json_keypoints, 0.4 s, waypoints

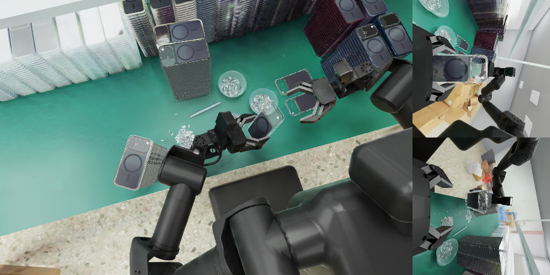R 292 -32 248, -8 92 -39, 99 2 -15, 93. L 259 81 238, 9 -97 -24, -96 -15 25, 75. Camera 127 293 968, 20 -6 -98, -27 -96 0
{"right": {"points": [301.8, -142.0, 294.6, 236.0, -33.3, 256.4, 347.8, -30.7, 239.0]}, "left": {"points": [248.6, 196.6, 266.1, 213.5, 73.5, 249.2, 304.6, 87.5, 225.8]}}

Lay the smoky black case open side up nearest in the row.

{"right": {"points": [282.8, -118.7, 274.0, 223.3, -1.2, 291.2, 333.8, 3.5, 264.2]}, "left": {"points": [253.9, 178.2, 250.7, 219.5, 55.7, 265.2, 305.6, 61.4, 242.4]}}
